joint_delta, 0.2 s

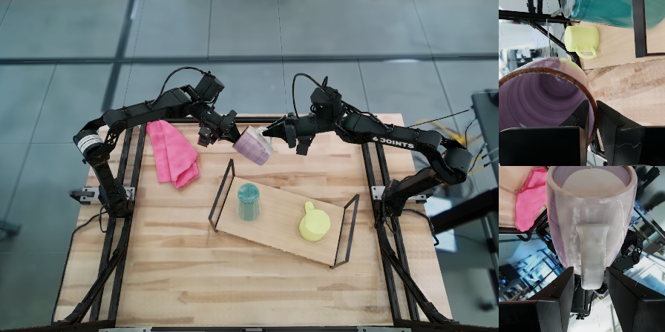R joints -30 84 59 5 -32 -147, 153 -37 282, -4 96 -26, -73 15 67, 28. L joints 39 105 80 -31 61 139, 152 42 220, -50 -78 -39, 19 34 -92, 6. Camera -303 13 1038, 42 0 -91, 0 -100 0

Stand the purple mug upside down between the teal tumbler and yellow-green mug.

R501501503497502496472 L500500500500500500494
